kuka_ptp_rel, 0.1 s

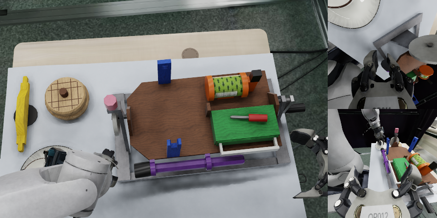R joints -4 6 -21 -112 -48 -57 -34, 299 -205 247, 13 99 -9, 99 -13 0, 125. L joints 8 -32 13 -130 -131 30 60, 346 178 125, 33 -7 -94, 88 -35 33, 24. Camera 129 62 1014, 37 -3 -93, -7 -100 0

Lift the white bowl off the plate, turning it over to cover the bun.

R: GRIP(125.6)
L: PTP_REL {A1 -0.16, A2 1.95, A3 0.51, A4 0.11, A5 8.35, A6 4.88, A7 -7.31}
L: GRIP(25.0)
